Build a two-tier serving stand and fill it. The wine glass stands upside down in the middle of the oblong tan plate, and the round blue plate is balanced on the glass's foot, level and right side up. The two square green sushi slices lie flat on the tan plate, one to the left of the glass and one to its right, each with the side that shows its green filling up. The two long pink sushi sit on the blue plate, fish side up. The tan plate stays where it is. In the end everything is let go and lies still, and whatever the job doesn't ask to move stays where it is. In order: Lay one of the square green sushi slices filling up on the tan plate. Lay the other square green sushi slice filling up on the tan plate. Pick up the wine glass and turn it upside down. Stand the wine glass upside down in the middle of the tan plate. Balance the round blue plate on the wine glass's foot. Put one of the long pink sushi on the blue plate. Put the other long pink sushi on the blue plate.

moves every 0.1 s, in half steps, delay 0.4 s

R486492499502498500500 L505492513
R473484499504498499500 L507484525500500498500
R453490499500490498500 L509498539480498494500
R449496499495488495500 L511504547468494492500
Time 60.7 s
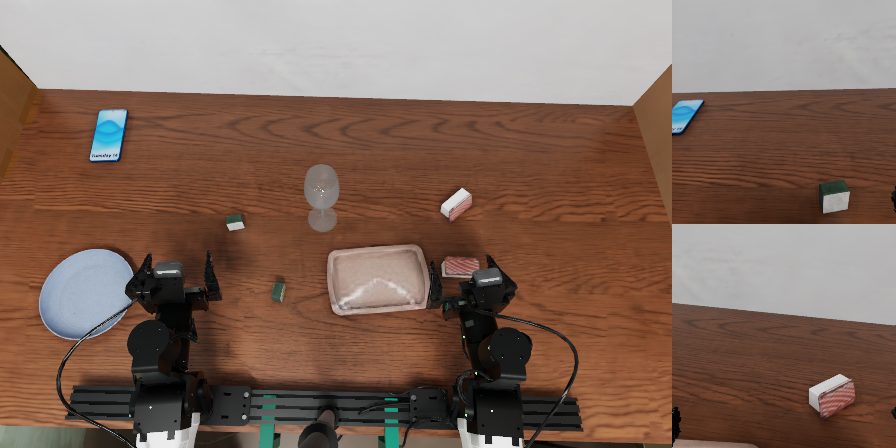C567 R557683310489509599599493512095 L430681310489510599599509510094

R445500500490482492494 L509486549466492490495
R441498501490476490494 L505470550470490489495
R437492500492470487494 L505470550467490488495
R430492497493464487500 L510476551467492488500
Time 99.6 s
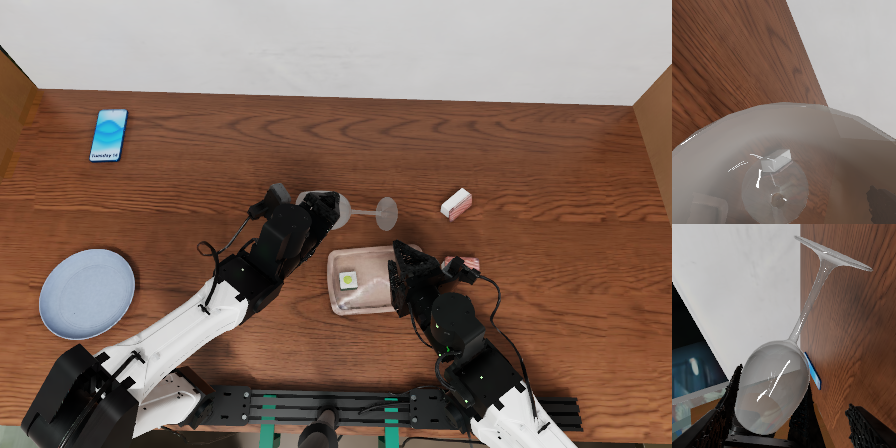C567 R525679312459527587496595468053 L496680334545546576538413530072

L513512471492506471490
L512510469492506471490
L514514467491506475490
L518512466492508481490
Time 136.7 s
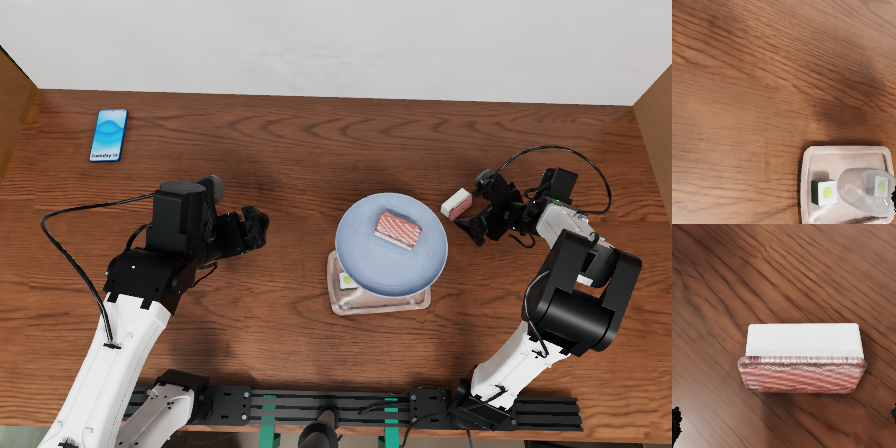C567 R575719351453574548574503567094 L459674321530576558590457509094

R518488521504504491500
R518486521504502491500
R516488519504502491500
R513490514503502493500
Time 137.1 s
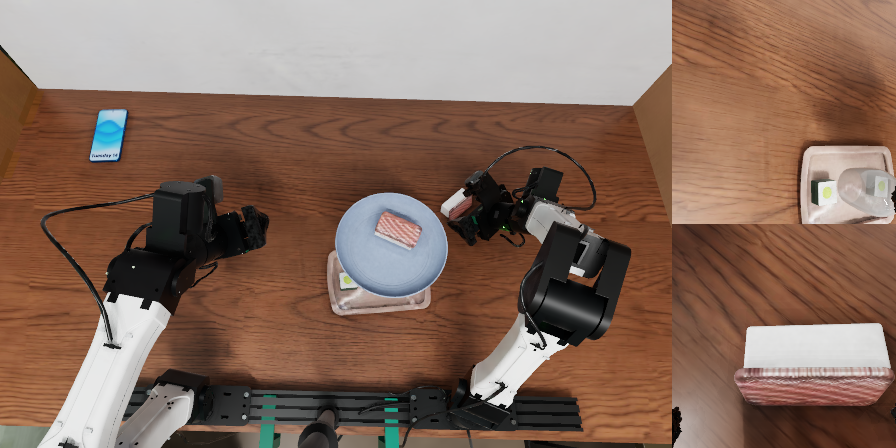C567 R574723352455576546575505566094 L459674321530576558590457509094

R507496507
R498508511
R491518516
R483530519
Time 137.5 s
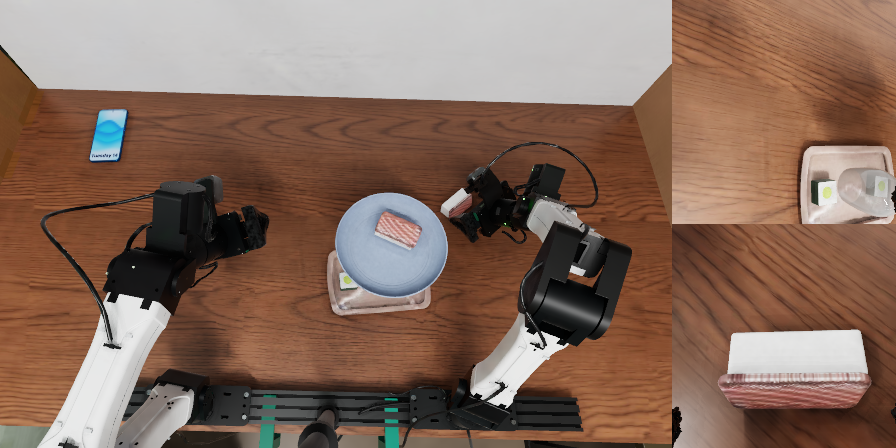C567 R575722354457577548575502566094 L459674321530576558590457509094

R482534522
R485530517
R488522514
R494512509
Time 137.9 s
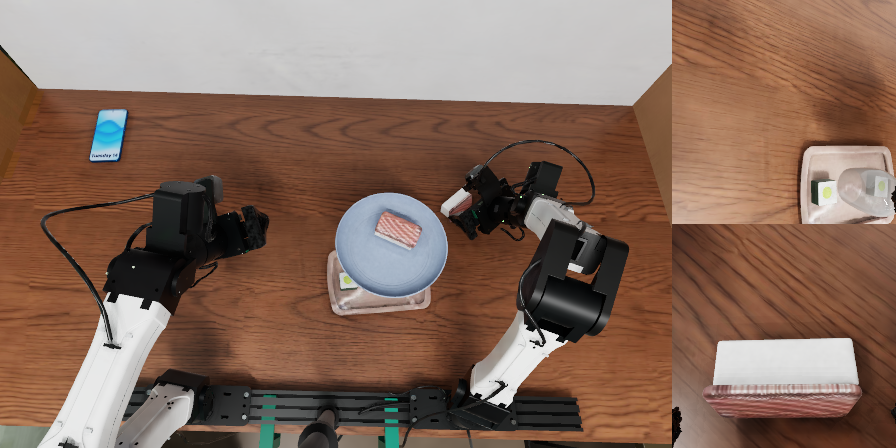C567 R575723357458577548575500566094 L459674321530576558590457509094

R497504505
hold
hold
hold
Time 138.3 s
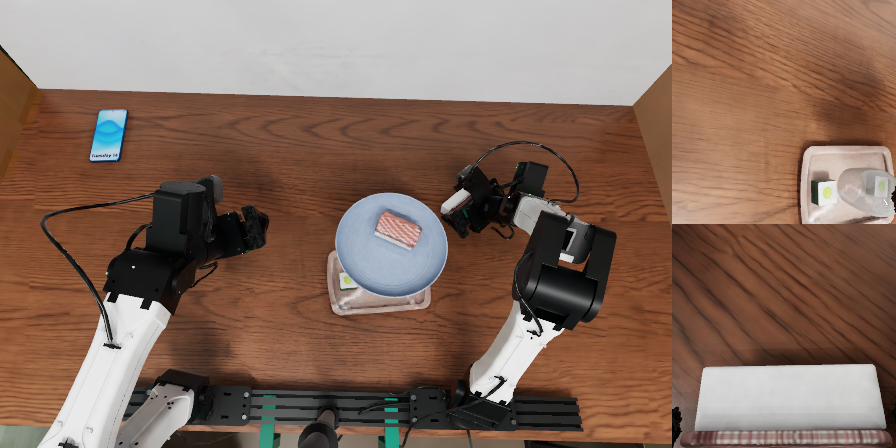C567 R572728359458577547575500566094 L459674321530576558590457509094

hold
R500498502502500500471
R500500500502500500471
R500500500500500500486
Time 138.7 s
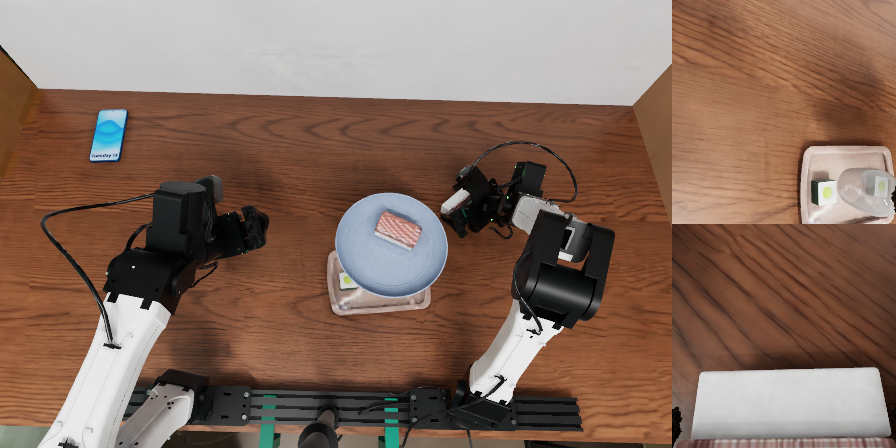C567 R572729359458578547576501565094 L459674321530576558590457509094

R499500496500500502491
R497500496500500502491
R497502496498500502491
R500486500502500500490
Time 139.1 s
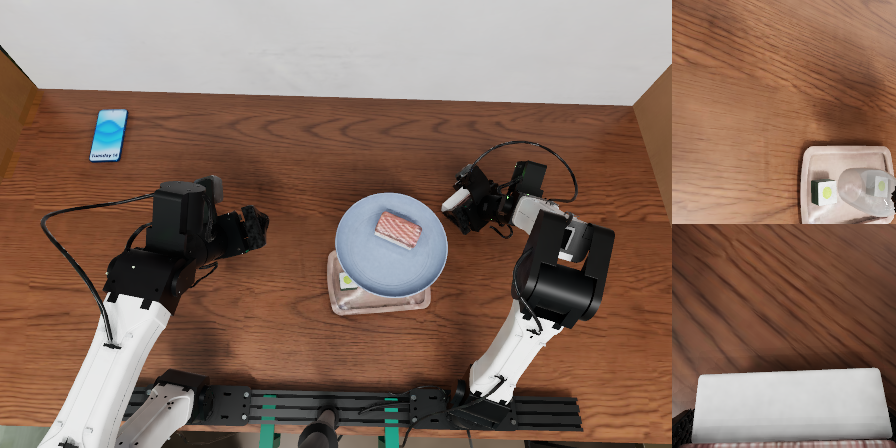C567 R572728360459577548576500565075 L459674321530576558590457509094

R503468504504500499490
R503450504506500499490
R505430505508500499490
R504404509510500498490
R504388511510498498490
R503388514510498498490
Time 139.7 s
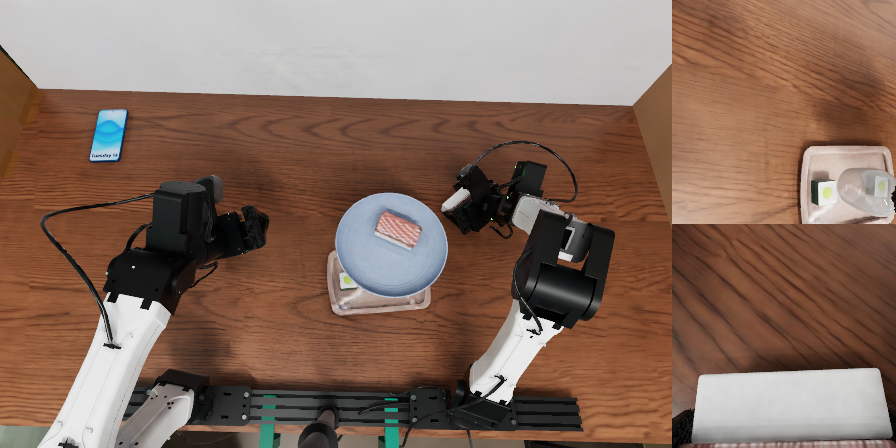C567 R572729359459577548576501565075 L459674321530576558590457509094

R502396512508498499490
R502424510508500499490
R504444511510500498490
R503460507510500498490
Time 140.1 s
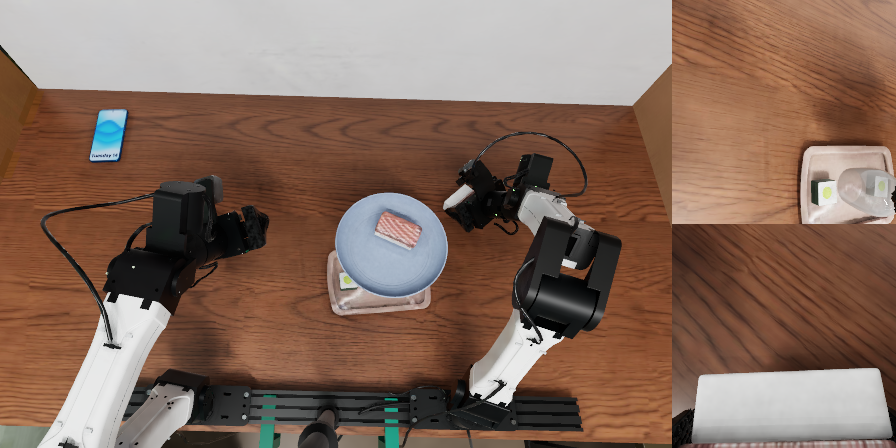C567 R571720358458578545576503565075 L459674321530576558590457509094

R503464507510500498490
R503464507510498498490
R503464506508500499490
R501468506508498499490
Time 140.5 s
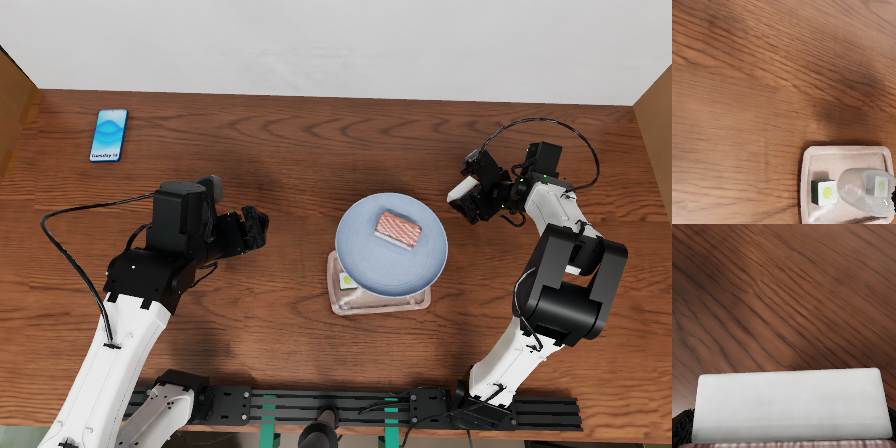C567 R571713359458578545576503565075 L459674321530576558590457509094

R501476506
R501488504
hold
hold
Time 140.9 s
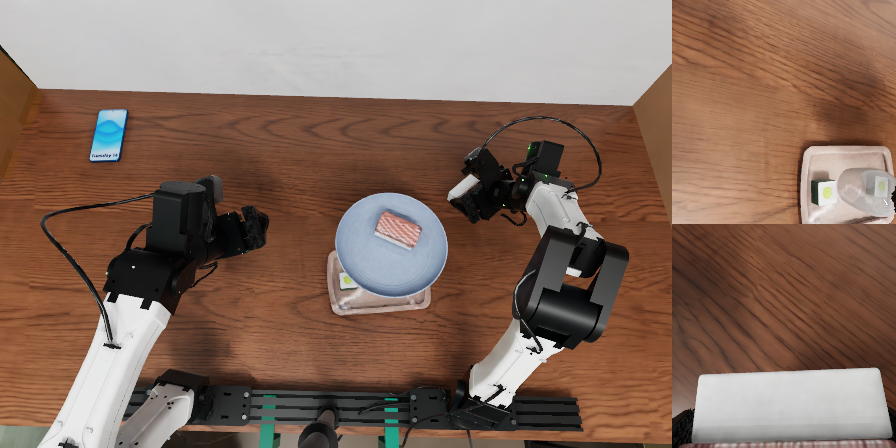C567 R571711359458578547576502565075 L459674321530576558590457509094

hold
hold
hold
hold
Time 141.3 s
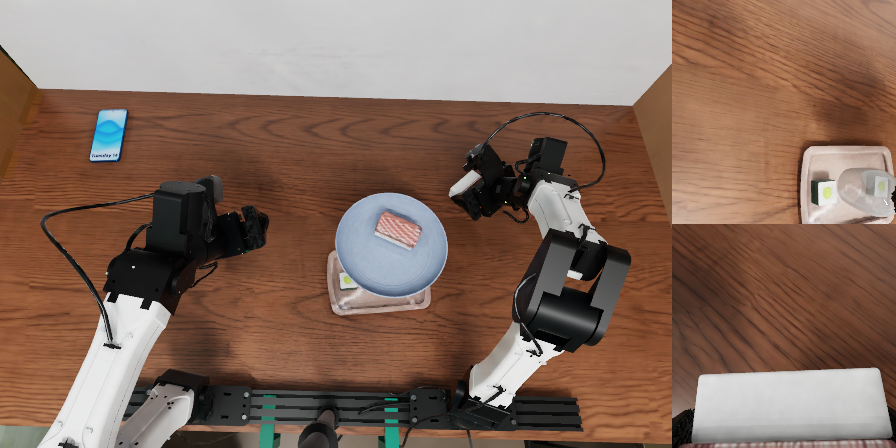C567 R572709360458577548576501565075 L459674321530576558590457509094

hold
hold
R490480492501498496490
R479458486503494493490
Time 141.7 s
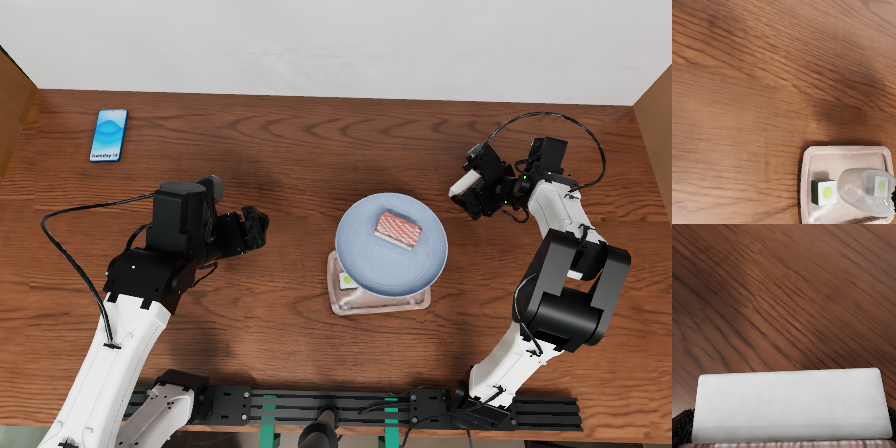C567 R571708360458577548575500566075 L459674321530576558590457509094

R474434479505484481490
R469422477509474470490
R474428482511468459490
R481438483512466455490
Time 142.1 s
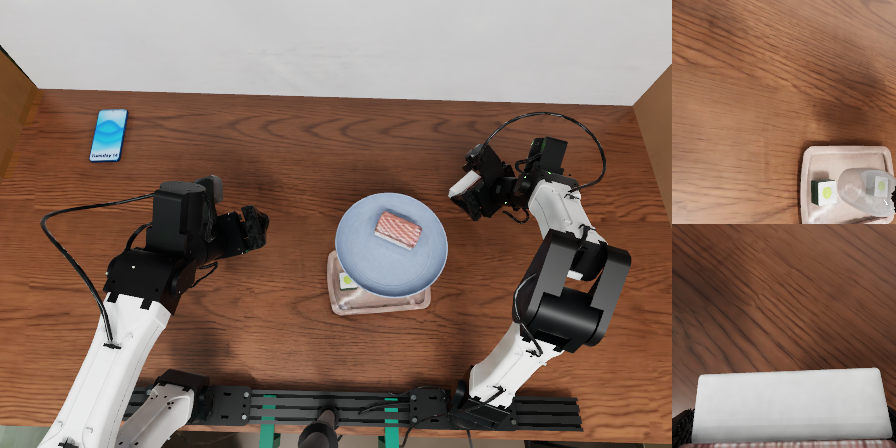C567 R571707359457577547575501566075 L459674321530576558590457509094

R486446482509466451490
R488450482509466451490
R489450484509466451490
R488448482509466451490
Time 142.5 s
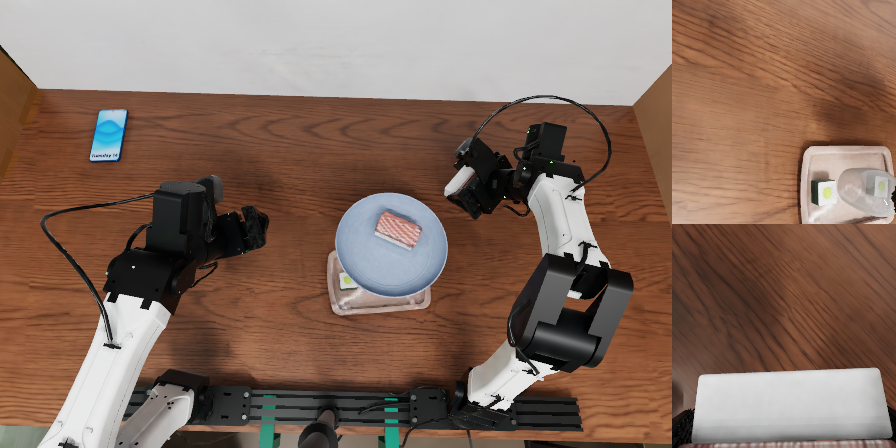C567 R564695354460581543565492576075 L459674321530576558590457509094

R488448482509466449490
R490448479509464449490
R490450479509466449490
R490450479509466451490
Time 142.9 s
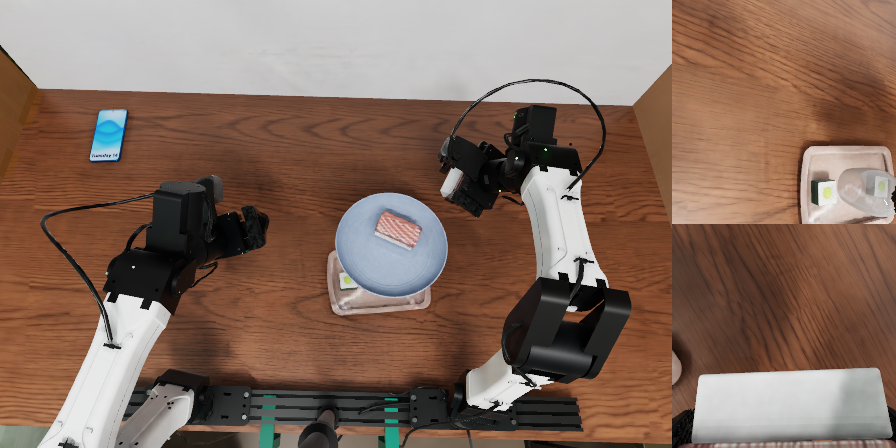C567 R559685351468587539545478586075 L459674321530576558590457509094

R488452478509466451490
R488452478509466451490
R487454474509466449490
R487454474509466449490
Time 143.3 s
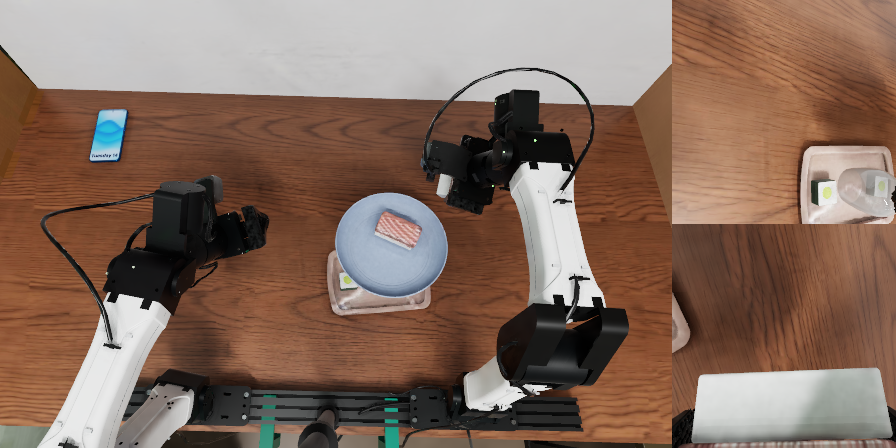C567 R554676346479591536521468593075 L459674321530576558590457509094

R487456472509468451490
R487458472509468451490
R486462468509468451490
R483466466509468451490
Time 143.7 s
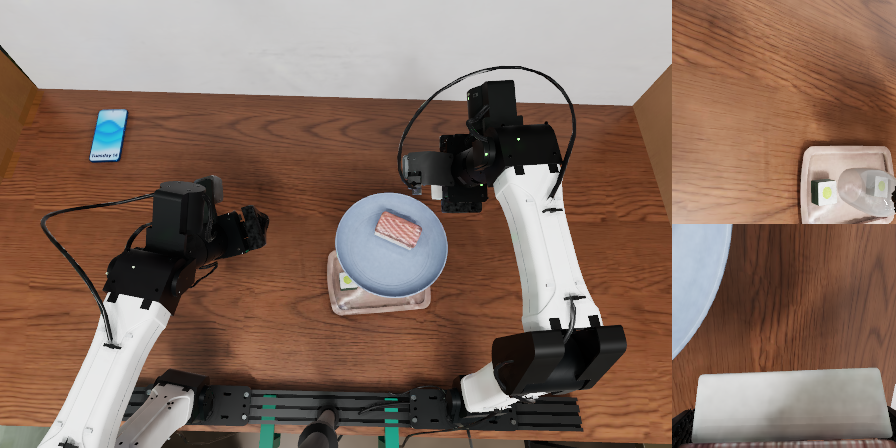C567 R548667341489593536493463593075 L459674321530576558590457509094

R483472463511468451490
R483476463511468451490
R482486459511468451490
R484496458509470451490
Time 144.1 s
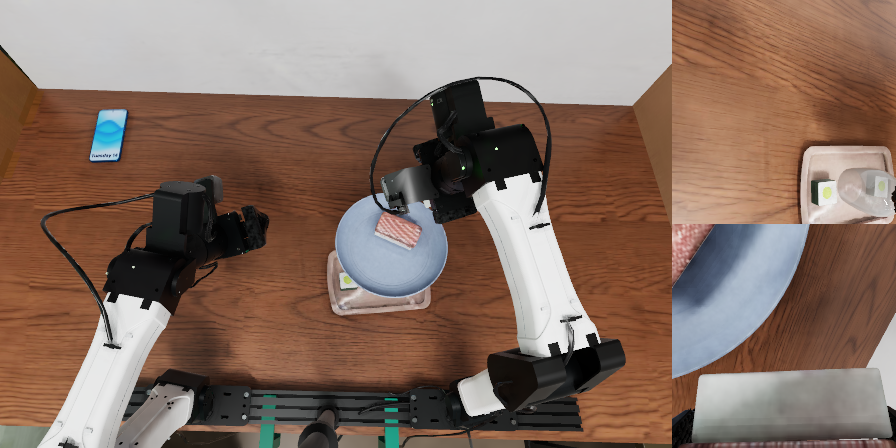C567 R540660335499593537467464587075 L459674321530576558590457509094

R486510456509470449490
R488522456509472449490
R488532458511470449490
R488534459513470449490
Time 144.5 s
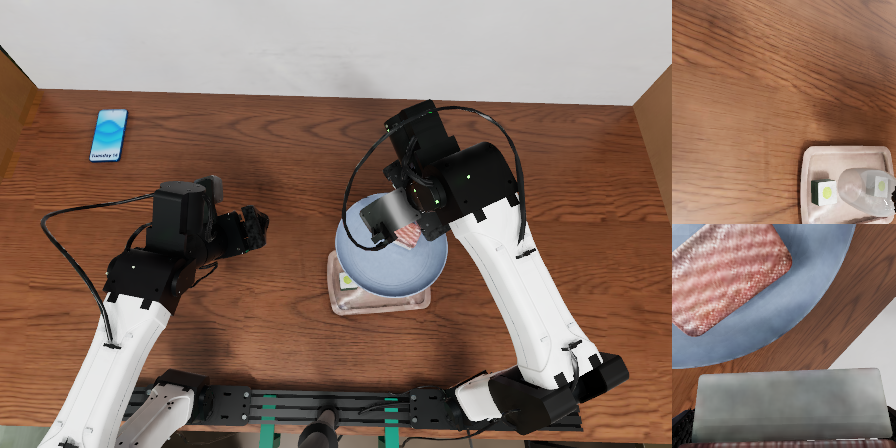C567 R532655327507590544442468575075 L459674321530576558590457509094

R489542461513472451490
R489546465515474452490
R501536484513486463490
R507536493513492471490
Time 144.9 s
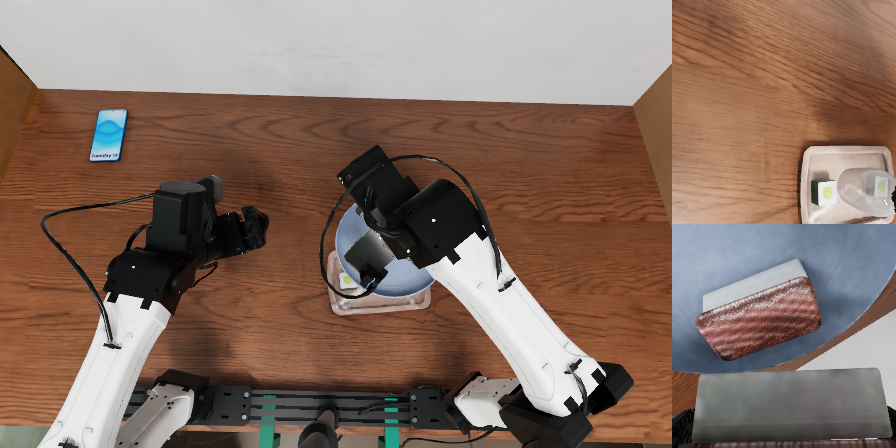C567 R525658317514586549422479559075 L459674321530576558590457509094

R509538496512496475490
R509542492510496478490
R510532498509500482490
R513528504510504486490
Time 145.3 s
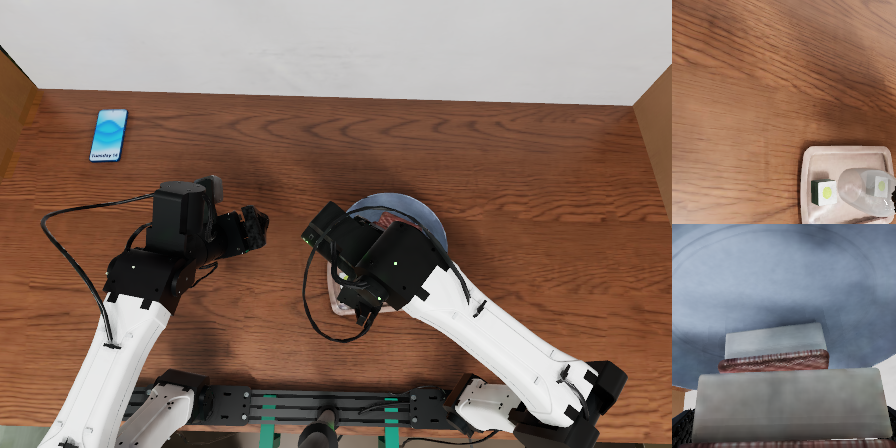C567 R521664310519582554411491545075 L459674321530576558590457509094

R514526508510506490490
R514528508508506490490
R514522508508506490490
R514516508508504490490
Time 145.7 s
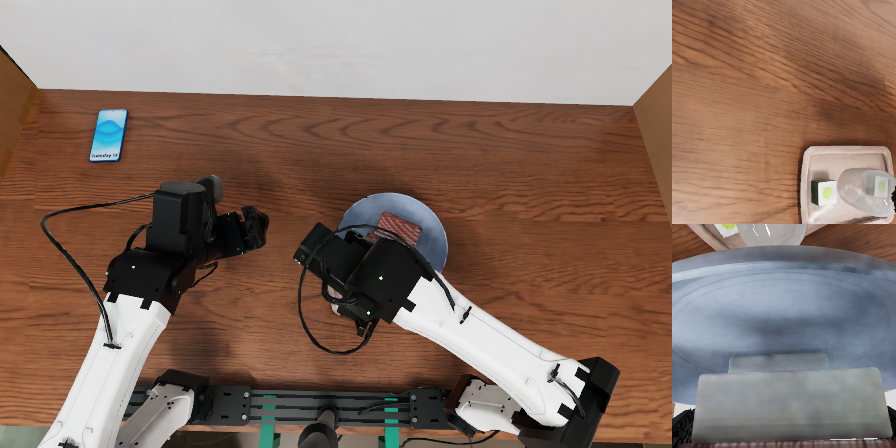C567 R520669307522580555409497541075 L459674321530576558590457509095

R514512508508504490490
R516510507508504490490
R514510508508504490490
R514508508508504490490
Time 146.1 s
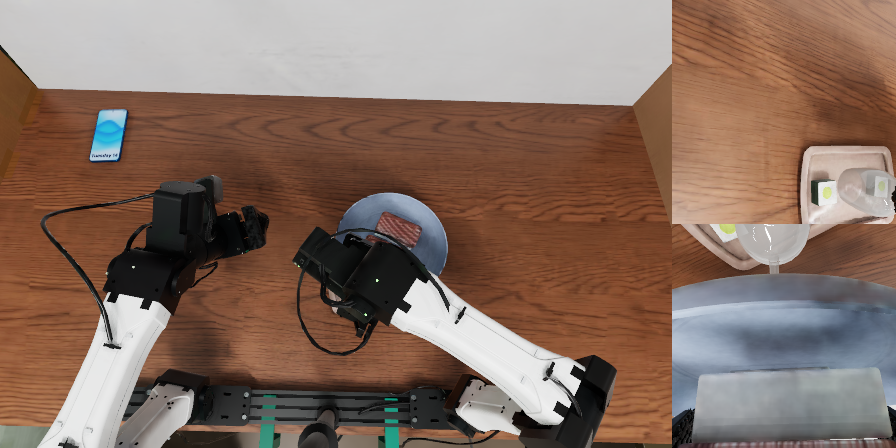C567 R520672307522580556409497541075 L459674321530576558590457509095

R511506506507504493490
R507502505505504495490
R503502504
R500506502
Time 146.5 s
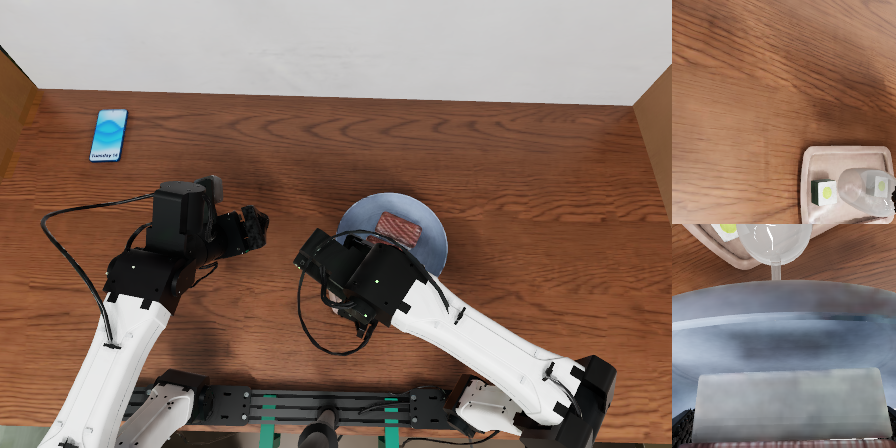C567 R521672308524579556409498541075 L459674321530576558590457509095

R500512500
R500516498
R500516498
R498514498
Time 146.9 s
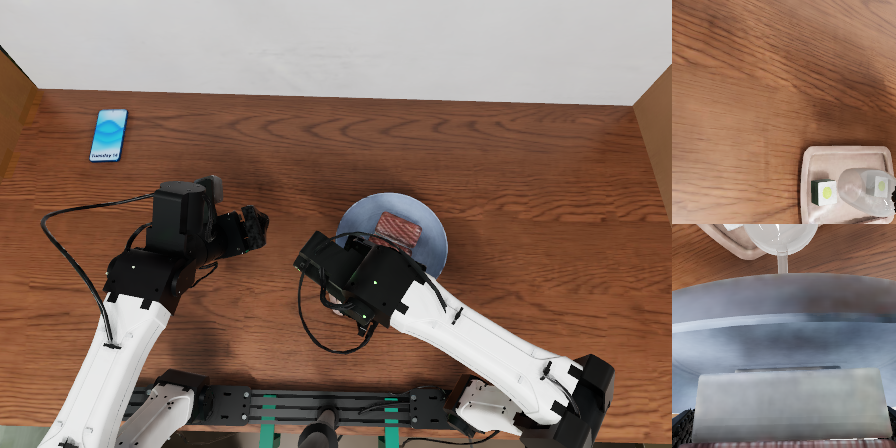C567 R522672308526577558410499543075 L459674321530576558590457509095

R498512498
R498508498
R500506498
R500504498
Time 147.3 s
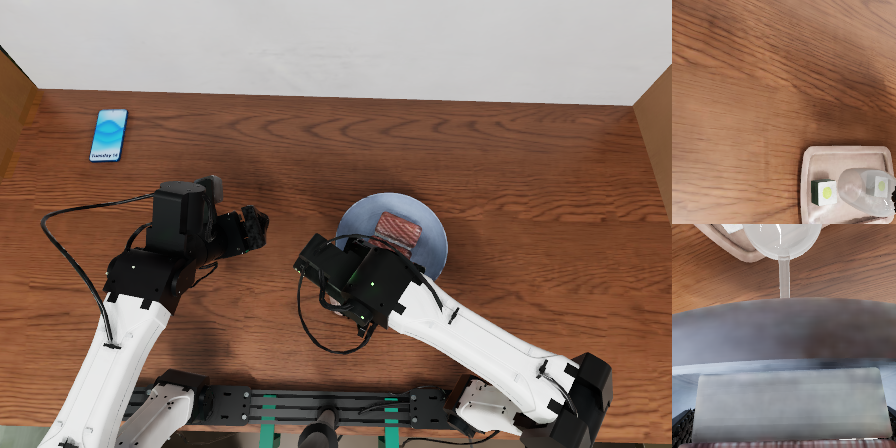C567 R522675308527577558410499543075 L459674321530576558590457509095

hold
hold
hold
R498502500500500500520
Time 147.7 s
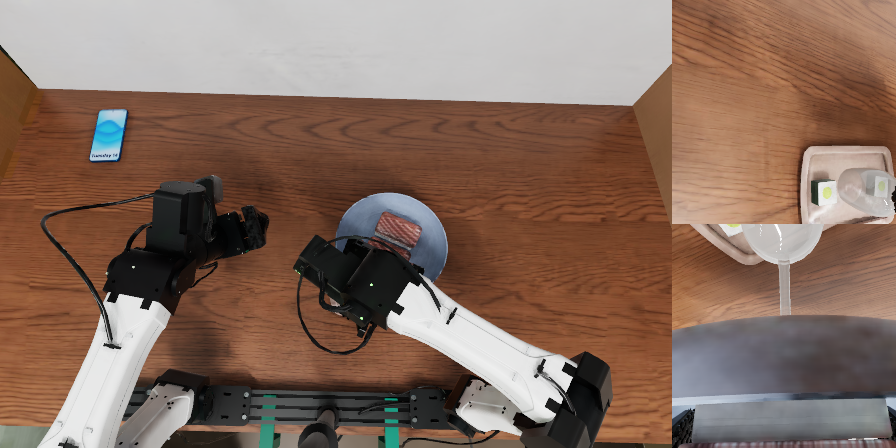C567 R522676308527577558410499543075 L459674321530576558590457509095

R498502500500500500520
R500502498498500500513
R500502498
hold
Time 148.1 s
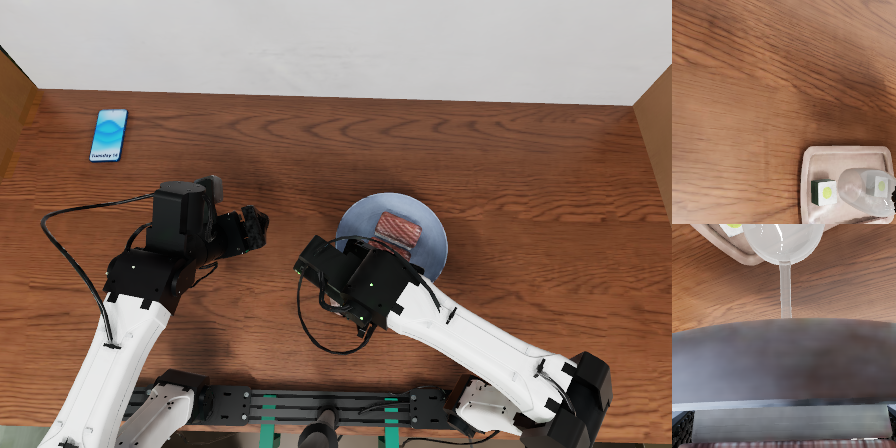C567 R522676308527577558410499543078 L459674321530576558590457509095

hold
R496484503501500504500
R493464507501502508500
R495440507502504510500
R495420505502504512500
R501424504501516518500
R505432503503528526500
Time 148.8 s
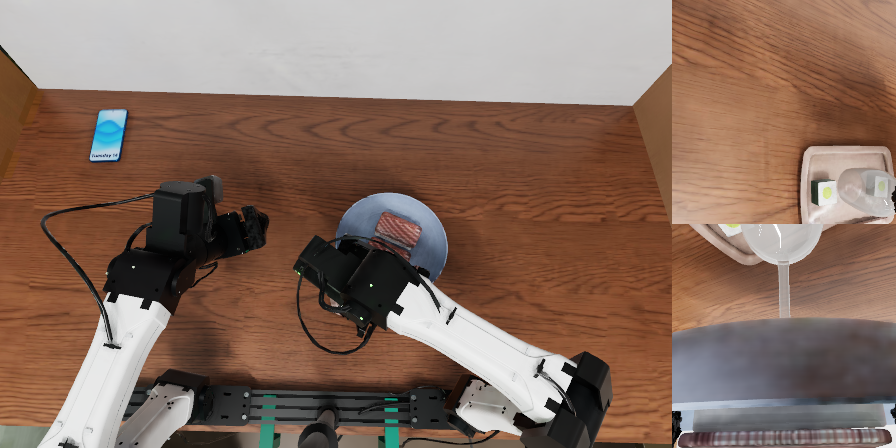C567 R522675308527577559410499543094 L459674321530576558590457509095

R511448506504538532500
R515460505505544536500
R521472504503546536500
R525478501503548536500
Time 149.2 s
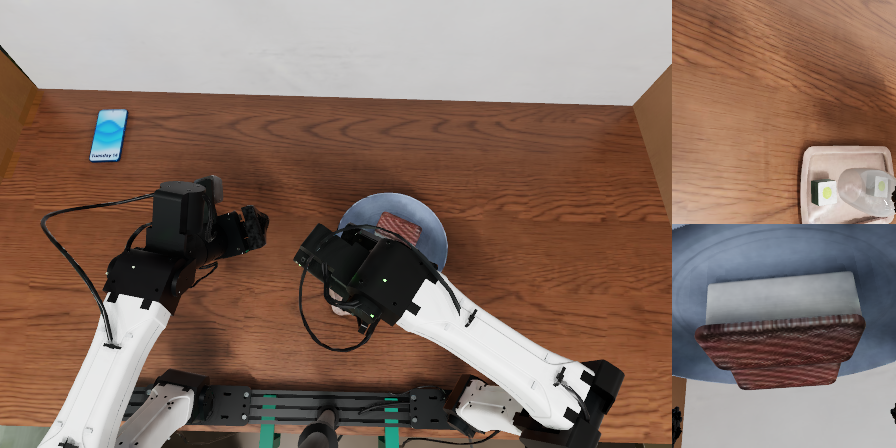C567 R523663308525577559411494546094 L459674321530576558590457509095

R531488500503548536500
R534492498505548536500
R538492495507548537500
R541494492507548537500
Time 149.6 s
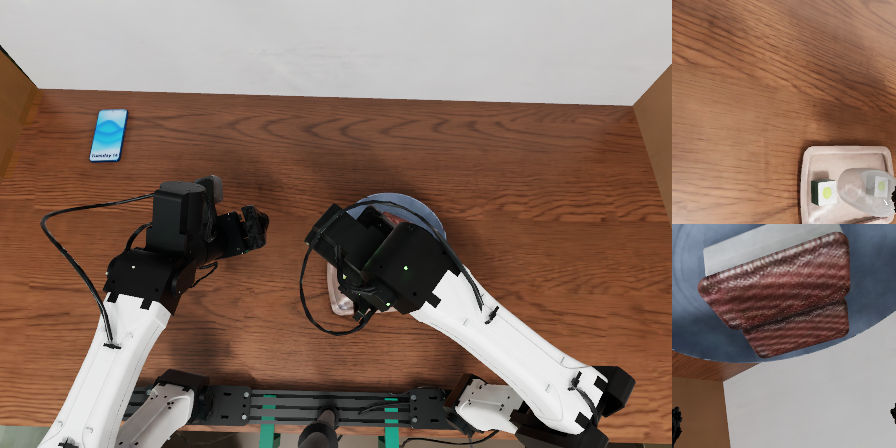C567 R526657309526579556425480563094 L459674321530576558590457509095

R543500492507546535500
R540506495507546535500
R536508497507546535500
R534508498509546537500
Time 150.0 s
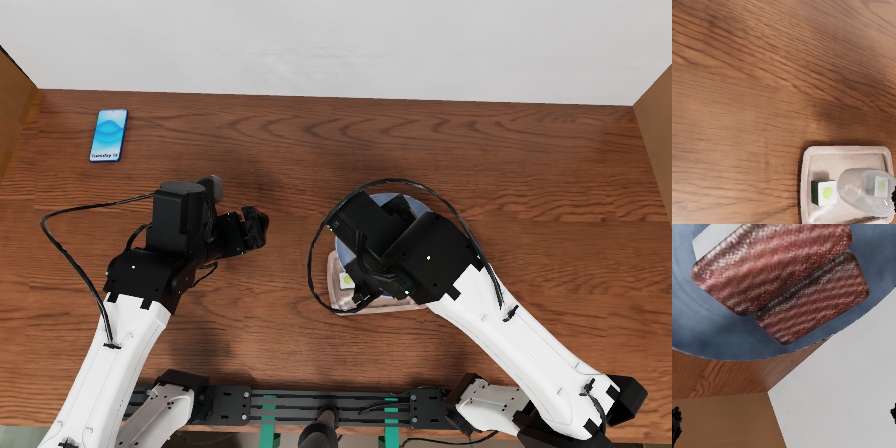C567 R532656309526581553446467577094 L459674321530576558590457509095

R534510498509544537500
R534512496509544535500
R534512496509544535500
R532514496511544535500
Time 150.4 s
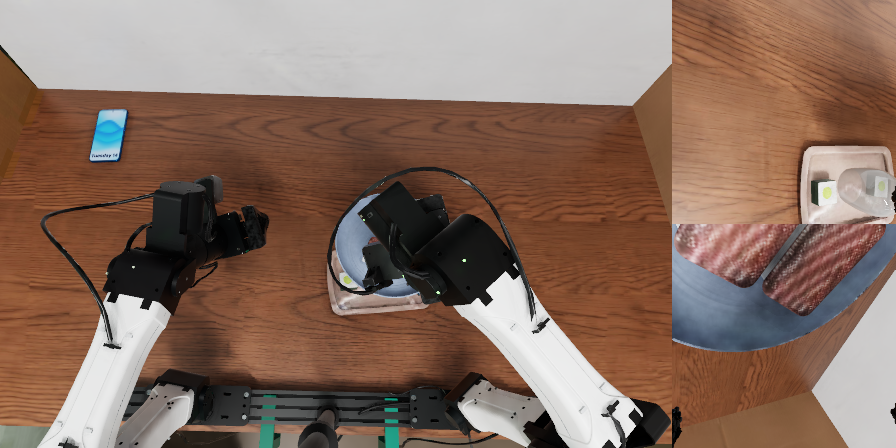C567 R540656309526582550472457586094 L459674321530576558590457509095

R532514498511544537500
R532514498513544536500
R530516498513544534500
R530518496513542534500
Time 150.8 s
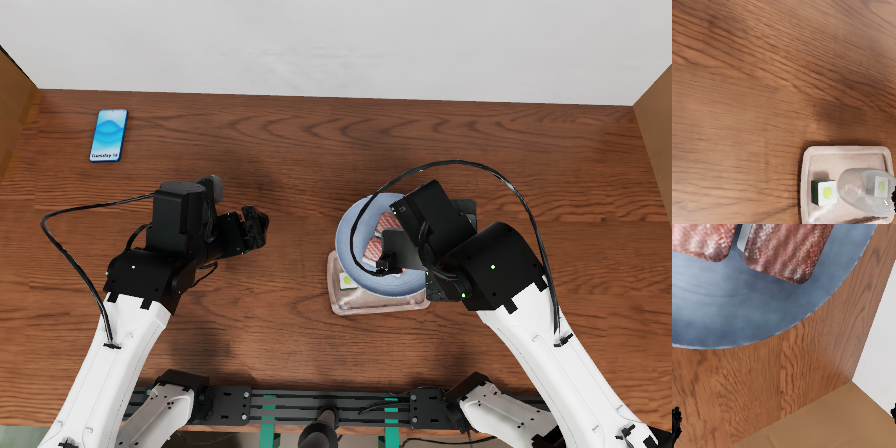C567 R546658309524583550499449586094 L459674321530576558590457509095

R530518498513542534500
R532516498513542536500
R530516498515542536500
R530518498515542536500
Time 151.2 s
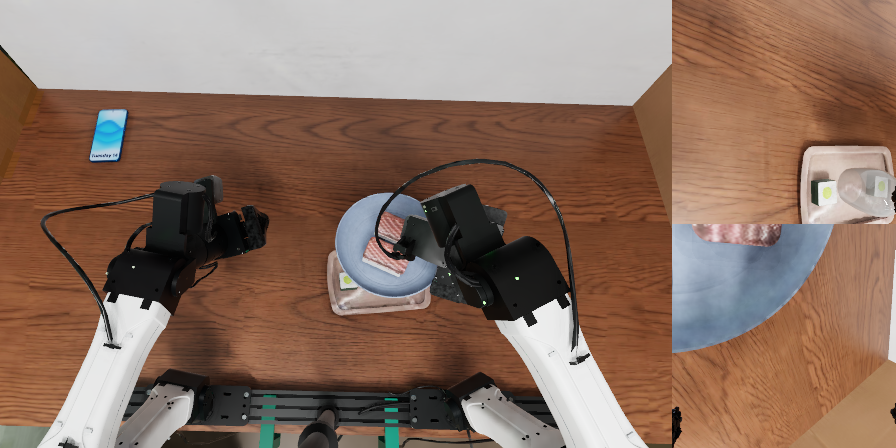C567 R552660309523583551527444578094 L459674321530576558590457509095

R528518499515542536500
R529518501515542536500
R529518501517540535500
R529518501517540534500
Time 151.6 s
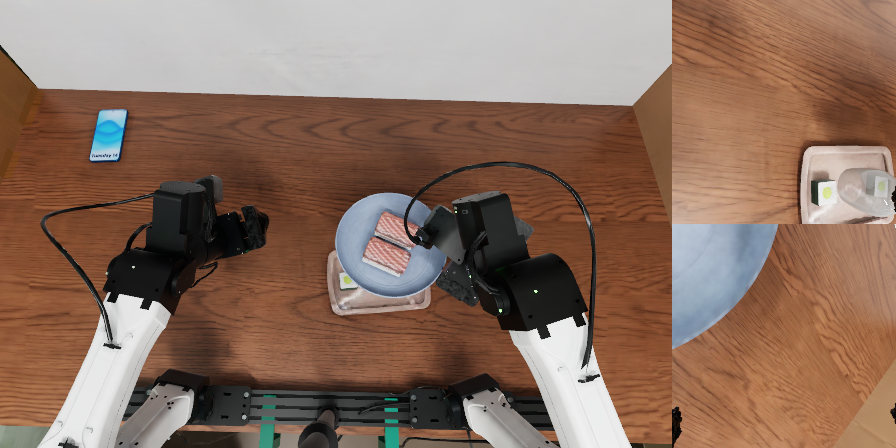C567 R559663309523582553552444564094 L459674321530576558590457509095

R528518499518540533500
R529518501519540535500
R529520501521540535500
R529520503521540535500
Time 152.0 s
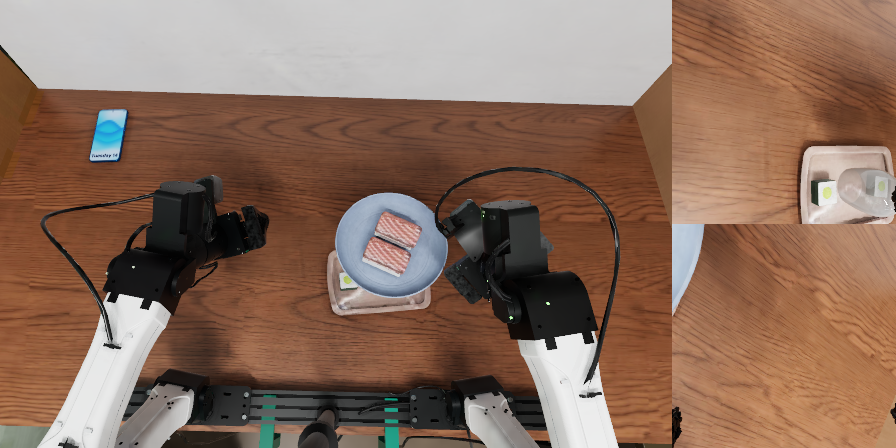C567 R565666309523580556573448544094 L459674321530576558590457509095

R529520501521538535500
R531518502521538535500
R529518503523538534500
R529520503525538534500
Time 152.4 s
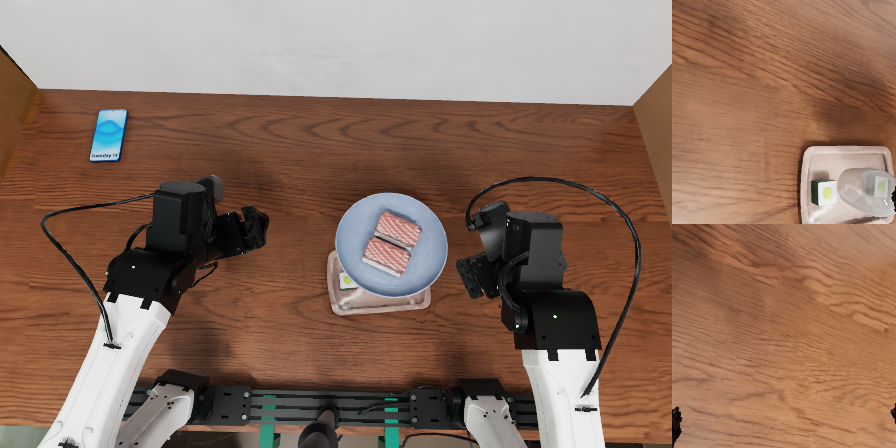C567 R572669309526577559587455520094 L459674321530576558590457509095

R529522503525538534500
R531520502525536534500
R533522504525536534500
R533522502526536532500
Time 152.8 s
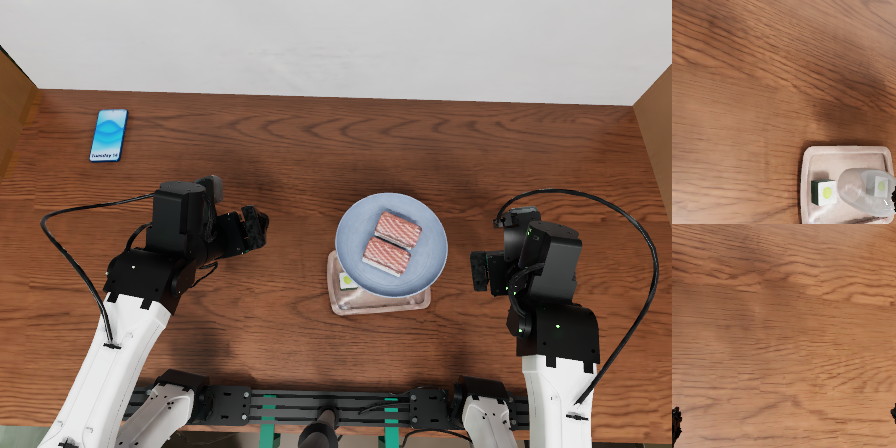C567 R578672309528573562594467495094 L459674321530576558590457509095

R519516503519524525500
R516512501516518521500
R517510505514514518500
R515510503511510514500
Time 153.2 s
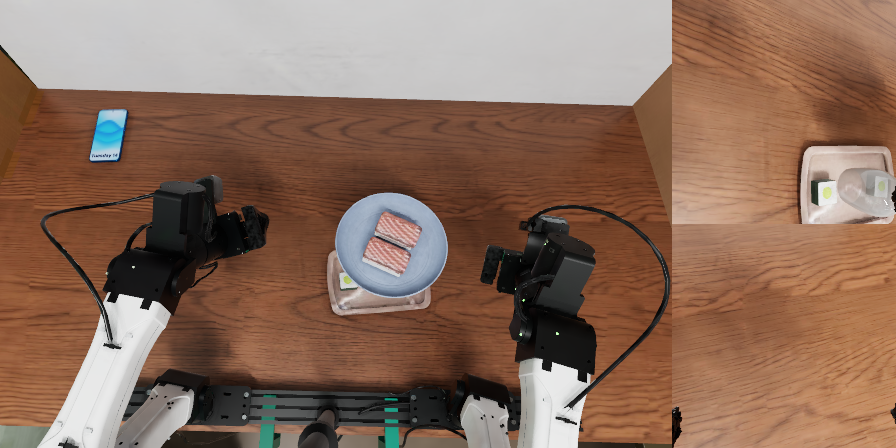C567 R585676309532569565594483471094 L459674321530576558590457509095

R511508504508506511500
R511508504508504509500
R513508504505502507500
R513510504503502507500
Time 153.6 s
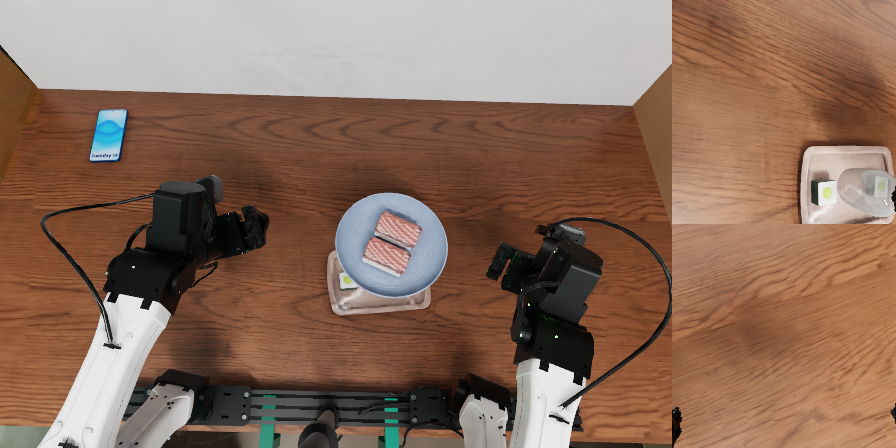C567 R589678309535566566591493459094 L459674321530576558590457509095

R511508504503500506500
R511508504503498506500
R507506503
R501506504
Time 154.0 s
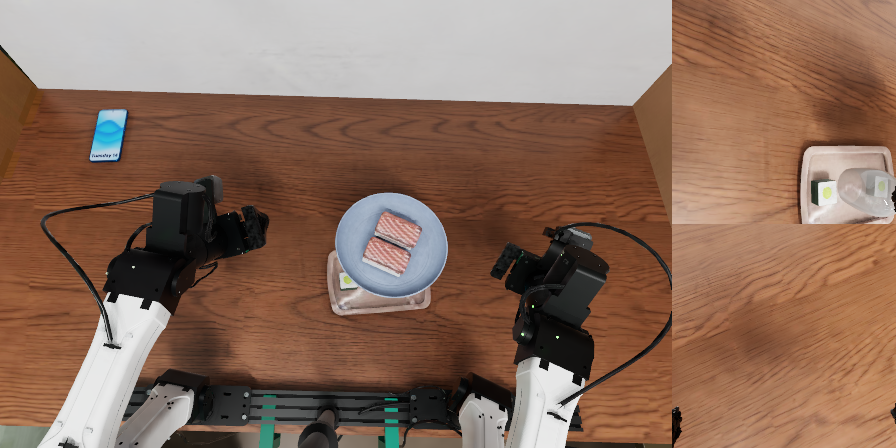C567 R591679309535565567590497456094 L459674321530576558590457509095

R499504504
R499502504
R501502504
R501502504
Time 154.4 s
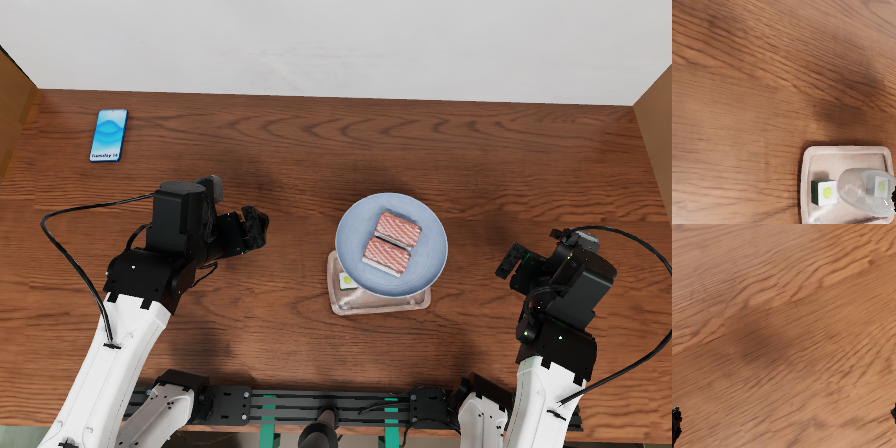C567 R593680309536565568589499454094 L459674321530576558590457509095

R501502504
hold
hold
hold
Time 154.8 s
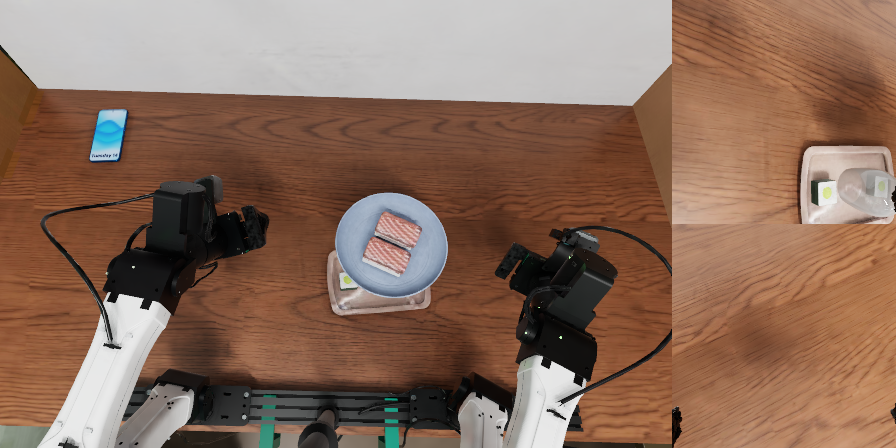C567 R593680309535565568589500455094 L459674321530576558590457509095

hold
hold
hold
hold
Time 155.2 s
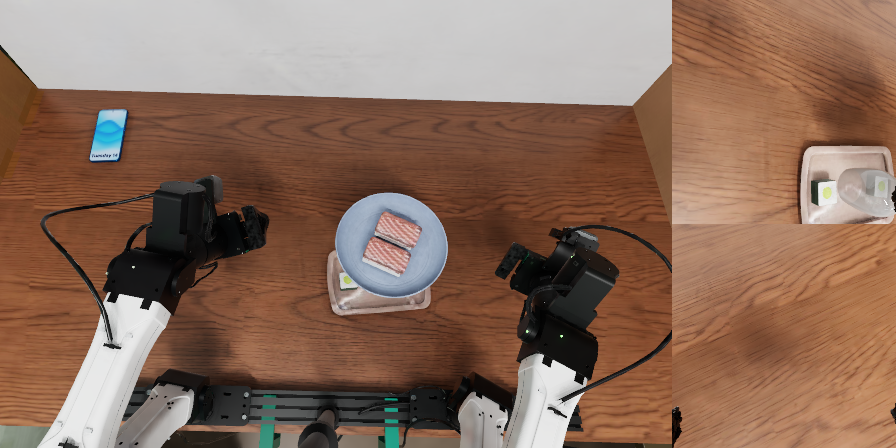C567 R593680310533565569590500456094 L459674321530576558590457509095

hold
hold
hold
hold
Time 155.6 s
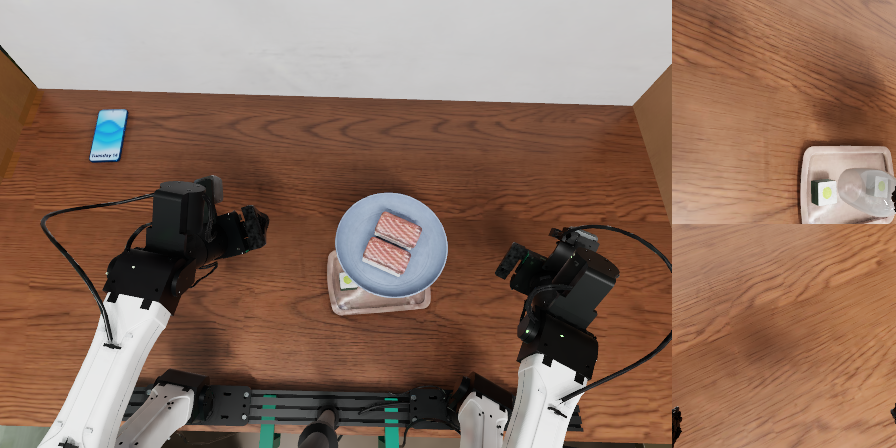C567 R593680310533565569590500456094 L459674321530576558590457509095

hold
hold
hold
